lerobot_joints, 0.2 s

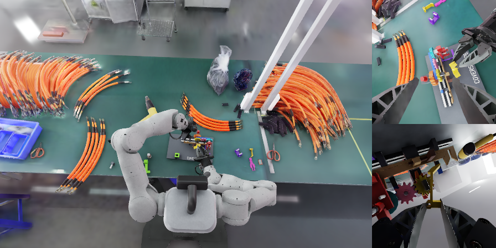R joints -59 -38 -2 -109 -125 42 42, 422 -66 126, 94 34 -8, -28 88 39, 25. L joints -38 -72 53 -92 -70 1 -34, 464 -28 256, 13 -48 -87, -90 31 -31, 59. Camera -104 26 1395, 48 0 -88, 3 -100 1
{"right_j1.pos": -59.5, "right_j2.pos": -38.1, "right_j3.pos": -1.6, "right_j4.pos": -109.5, "right_j5.pos": -124.7, "right_j6.pos": 41.8, "right_j7.pos": 41.9, "right_grip.pos": 30, "left_j1.pos": -38.1, "left_j2.pos": -71.6, "left_j3.pos": 52.7, "left_j4.pos": -92.4, "left_j5.pos": -70.4, "left_j6.pos": 0.6, "left_j7.pos": -34.2, "left_grip.pos": 71}

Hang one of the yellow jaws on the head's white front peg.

{"right_j1.pos": -66.9, "right_j2.pos": -38.6, "right_j3.pos": 3.7, "right_j4.pos": -110.6, "right_j5.pos": -124.3, "right_j6.pos": 44.2, "right_j7.pos": 48.3, "right_grip.pos": 0, "left_j1.pos": -38.1, "left_j2.pos": -71.6, "left_j3.pos": 52.7, "left_j4.pos": -92.4, "left_j5.pos": -70.4, "left_j6.pos": 0.6, "left_j7.pos": -34.2, "left_grip.pos": 72}
